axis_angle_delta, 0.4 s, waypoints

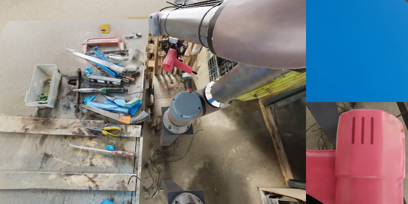R 7 -555 158, 6 16 -99, 93 -38 0, 60. L 366 592 467, 84 3 -54, -3 100 1, 87. Camera 143 4 760, -2 -42 -91, -100 4 1

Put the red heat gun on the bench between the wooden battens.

right position: 16.5 -6.3 1.9; rotation: 0.00 0.00 1.00 19.9; gripper: 1.9
